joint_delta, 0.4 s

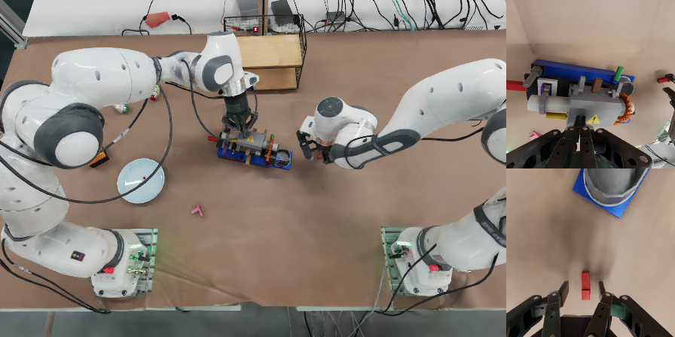R joints 14 22 25 -136 -32 145 -39, 360 -229 30, 1 -15 -99, 96 28 -3, 50. L joints -19 30 -23 -101 -15 113 -31, 389 81 156, -46 -13 -88, 1 -99 14, 0. Camera -57 34 1055, 33 2 -94, -1 -100 -2

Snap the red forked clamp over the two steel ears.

R520520476501459528532499 L500501500494500507505500
